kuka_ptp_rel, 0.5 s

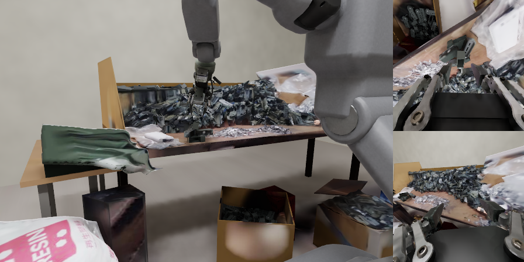R joints -137 59 97 117 61 0 -47, 295 -455 261, 90 36 -26, 37 -93 2, 88. L joints 82 19 -28 -122 89 -32 9, 441 340 127, 50 -11 -86, 47 87 16, 48. Camera -499 775 262, 89 -41 -20, -42 -91 0

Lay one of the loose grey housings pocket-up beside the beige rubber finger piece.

L: PTP_REL {A1 5.85, A2 0.54, A3 -2.19, A4 2.58, A5 0.51, A6 4.92, A7 -1.24}
L: GRIP(46.7)
